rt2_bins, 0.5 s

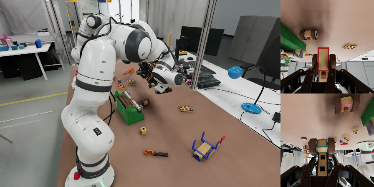R 508 -37 210, -2 90 -43, -100 -2 0, 54. L 512 22 181, 3 -84 -54, 100 3 0, 31. Camera 53 -936 716, 30 79 -53, 93 -36 0

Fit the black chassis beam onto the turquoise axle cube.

0 128 137 124 130 126 130 98 128 128 128 128 128 128 255
